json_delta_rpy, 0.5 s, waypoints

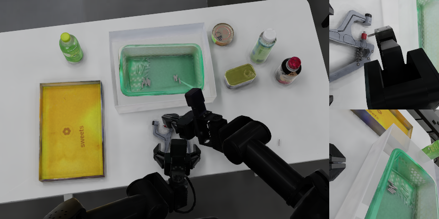R 481 -8 55, 38 70 -61, 59 -69 -41, 3. L 405 -35 20, 76 -7 -64, -9 -100 0, 105. Camera 144 24 1368, 27 -2 -96, -7 -100 0

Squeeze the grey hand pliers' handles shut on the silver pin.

{"right": {"position": {"x": 7.9, "y": 14.8, "z": -1.3}, "rotation": {"roll": 1.9, "pitch": -1.3, "yaw": 0.5}, "grip": 0.00}, "left": {"position": {"x": 1.7, "y": -2.7, "z": -0.6}, "rotation": {"roll": 0.0, "pitch": 0.0, "yaw": -0.5}, "grip": 1.00}}
